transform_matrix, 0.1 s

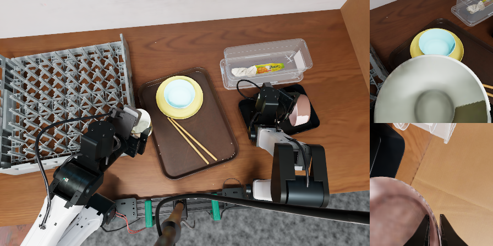R 313 -432 137, 44 -86 -26, 41 -6 91, 8. L 235 97 236, 66 -44 -61, -55 -84 0, 74. Camera 20 -27 906, 29 -2 -96, -10 -100 -1
right matrix: 0.798 0.410 0.442 0.313 0.507 -0.061 -0.860 -0.432 -0.325 0.910 -0.257 0.137; gripper: 0.008
left matrix: 0.507 -0.550 0.664 0.235 -0.334 -0.835 -0.437 0.097 0.795 0.000 -0.607 0.236; gripper: 0.074

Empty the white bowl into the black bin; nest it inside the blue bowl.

right matrix: 0.822 0.267 0.503 0.322 0.562 -0.234 -0.794 -0.453 -0.094 0.935 -0.342 0.180; gripper: 0.000
left matrix: 0.505 -0.550 0.665 0.235 -0.333 -0.835 -0.437 0.097 0.796 -0.001 -0.605 0.236; gripper: 0.034
